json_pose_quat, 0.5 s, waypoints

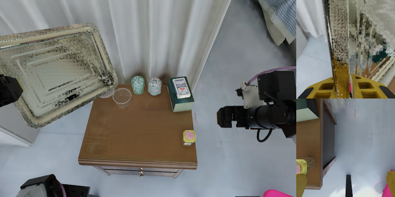R 270 -284 195, 41 4 -91, 10 -100 -1, 94. L 240 378 328, 73 17 -66, 37 -92 17, 9. Camera 5 -13 697, 53 5 -85, 9 -100 0
{"right": {"position": [0.270, -0.284, 0.195], "rotation": [0.013, -0.977, -0.046, -0.209], "gripper": 0.094}, "left": {"position": [0.240, 0.378, 0.328], "rotation": [0.002, -0.887, -0.205, -0.414], "gripper": 0.009}}

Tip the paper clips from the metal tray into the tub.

{"left": {"position": [0.246, 0.379, 0.334], "rotation": [0.006, -0.880, -0.198, -0.431], "gripper": 0.000}}
